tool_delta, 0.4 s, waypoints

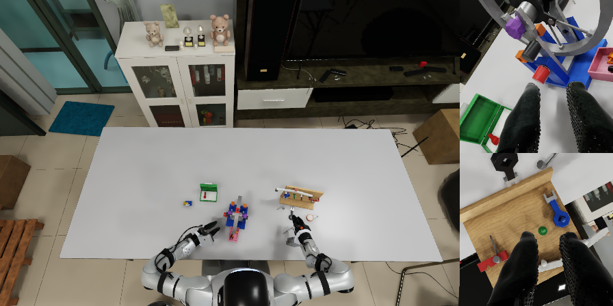R 307 1072 263, -9 51 85, -87 -46 18, 18. L -57 1079 231, 78 24 58, 35 60 -72, 21. Camera 1169, 0 87 49, 100 0 0

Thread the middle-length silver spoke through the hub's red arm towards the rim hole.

R457452514509454461499 L500500500500500500499
